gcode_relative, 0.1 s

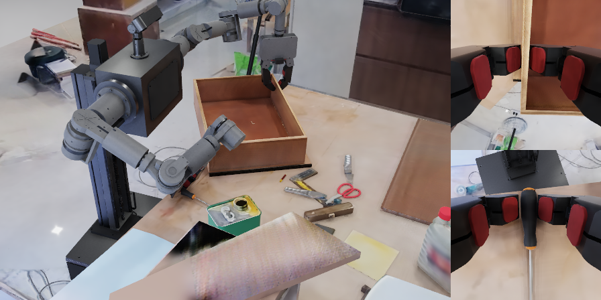R 160 -74 16, -45 15 -88, 31 95 1, 9. L 334 738 106, -1 0 -100, -88 -48 1, 3. Camera 867 -1475 1277, -28 78 -56, 94 34 0

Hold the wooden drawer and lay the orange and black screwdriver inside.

T1 G91 G1 X-0.5 Y-0.7 Z3.5 A0.0 B0.0 C0.0 S0.6
T2 G91 G1 X0.0 Y0.0 Z0.0 A0.0 B0.0 C0.0 S0.0
